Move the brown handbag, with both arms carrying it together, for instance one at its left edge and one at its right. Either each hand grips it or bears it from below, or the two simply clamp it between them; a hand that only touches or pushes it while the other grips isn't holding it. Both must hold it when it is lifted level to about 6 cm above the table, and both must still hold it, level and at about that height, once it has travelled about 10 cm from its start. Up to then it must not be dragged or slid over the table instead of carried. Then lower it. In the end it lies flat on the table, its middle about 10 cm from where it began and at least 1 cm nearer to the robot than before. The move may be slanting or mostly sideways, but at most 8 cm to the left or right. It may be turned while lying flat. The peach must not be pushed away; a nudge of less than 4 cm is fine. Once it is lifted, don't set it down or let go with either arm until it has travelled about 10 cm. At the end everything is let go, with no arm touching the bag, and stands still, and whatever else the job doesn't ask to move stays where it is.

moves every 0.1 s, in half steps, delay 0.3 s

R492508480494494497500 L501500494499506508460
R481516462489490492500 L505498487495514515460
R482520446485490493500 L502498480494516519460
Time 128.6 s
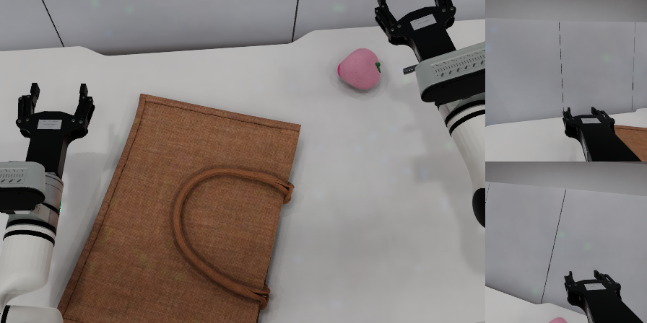C565 R555648388475503597594476525062e591611271 L436666357498511599600504502062e450611251

R479520439485488493500 L504494480494516519477e458448553
R480518443487490495500 L507488487497514516488
R482518444487490493500 L507496483495516517500
R475518438485488493500 L508498481494518519500
R476518441487490495500 L505496483497516518500
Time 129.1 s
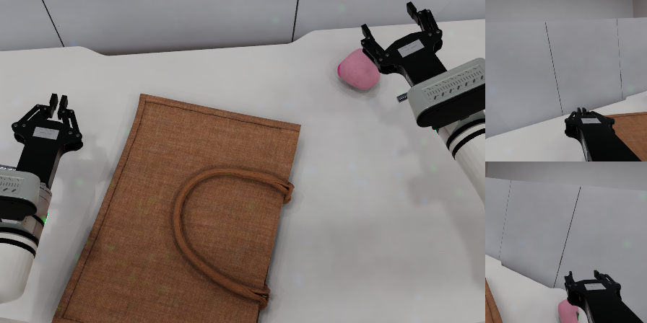C565 R549653377467515593589472536062e600614261 L437666353507515599598518490006e443605257

R475516440487490495500 L506498481495516517500
R471520438485490493500 L506500479494516519500
R472516442487492495500 L505498485497514518500
R473516440484490497500 L507500483495516515500
R471516438485488493500 L506502479495518517500
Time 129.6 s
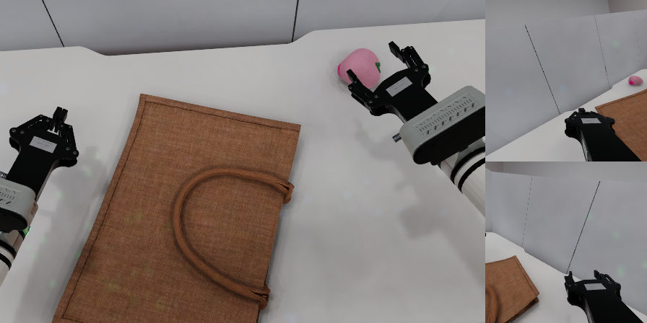C565 R543657362459528587582469549062e600619246 L438666348518522596591533475003e438599261

R474514444487490493500 L503500482497516518500
R472516442487490493500 L506502481495514517500
R473518438487488492500 L508504481494516519500
R474518442487490492500 L505502483495516517500
R474518442487490492500 L505504483495516517500
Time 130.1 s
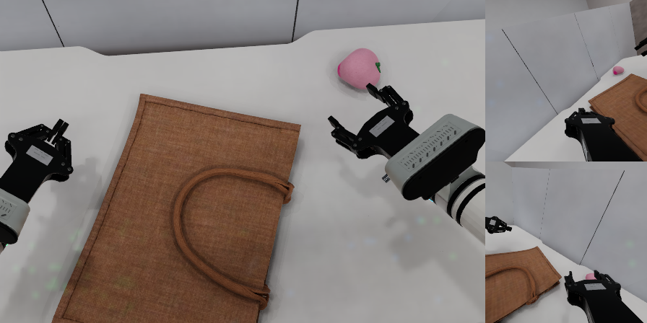C565 R536662348453542578575471560062e590621233 L439667343527529592581545462003e436594263

R471520438487486492500 L506506481497516518500
R474518442487488492500 L505506483497516516500
R476520445485488491500e517498497 L505508483495516517500
R473524440484486489500e521498506 L505508483494518523500
R482520456490488490500 L504506489495514515500
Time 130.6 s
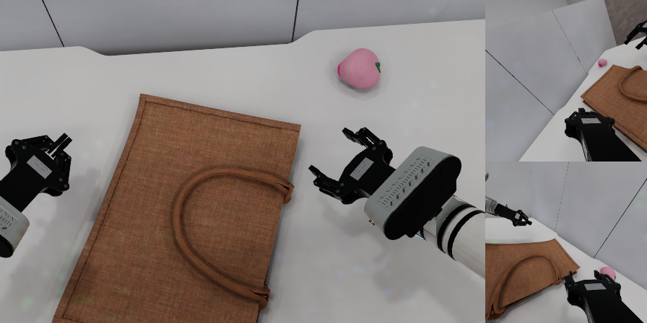C565 R528667332449554567565473571062e590621227 L441668338534538586566555449003e435590266

R483518460490486490500 L502508490495516517500
R481522458484486489500 L503512486494520523500
R485514471489490492500e532498536 L501506492495514515500
R488510479489488492500e543496555 L502512488495514515500
R494518477488480486500 L504522480494520523500
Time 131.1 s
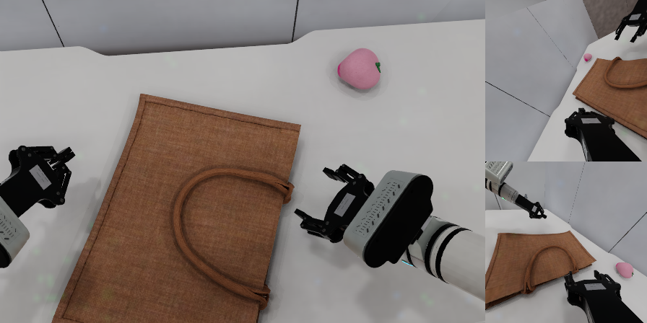C565 R523672319448566554555478580062e593621229 L441671334539548578548562438003e436586269

R495512485492488490500 L503516486495514515500
R496510487489490492500e525490560 L504516491495514515500
R495514485484486489500e530484581 L504520489494518521500
R500512492492486488500 L503514493495512515500
R501510496490488490500 L503512494495512515500
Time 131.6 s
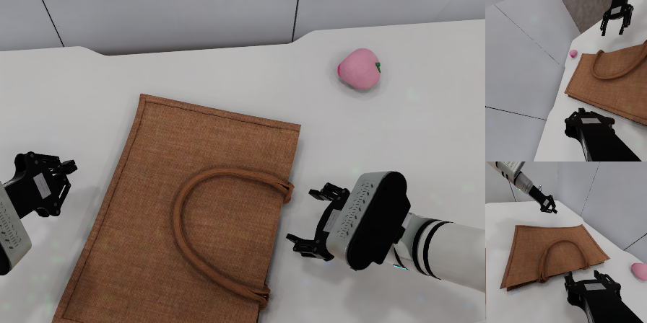C565 R520676313448575541546484588062e597620240 L442674331541558571529565430003e438583272

R500512490486488489500e510480567 L501516492494518519500
R500508498492490490500e513478563 L503512494495516515500
R503510494490486488500 L503512496494516519500
R501512492482484486500 L503514496493520525500
R500510498482482486500 L503512496493524527500
